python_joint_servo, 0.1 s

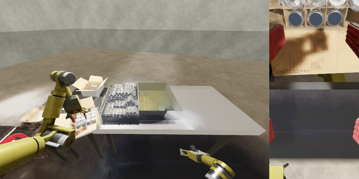R joints -122 75 -118 123 -21 -61 -143, 373 -419 -79, 54 0 -84, -1 -100 0, 83. L joints -134 -94 101 -90 -10 136 -43, 482 408 180, -6 -3 -100, 43 -90 0, 70. Torso joints 265. Base. Camera 57 0 760, 81 0 -58, 0 -100 0
right.servo_j([-2.129, 1.301, -2.055, 2.154, -0.374, -1.070, -2.497])
right.gripper.move(0.083)
left.servo_j([-2.334, -1.643, 1.763, -1.578, -0.175, 2.382, -0.756])
left.gripper.move(0.070)
torso.move(0.265)
base.move(0.000, 0.000, 0.000)

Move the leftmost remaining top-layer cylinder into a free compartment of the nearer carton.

left.servo_j([-2.308, -1.666, 1.822, -1.753, -0.111, 2.452, -0.788])
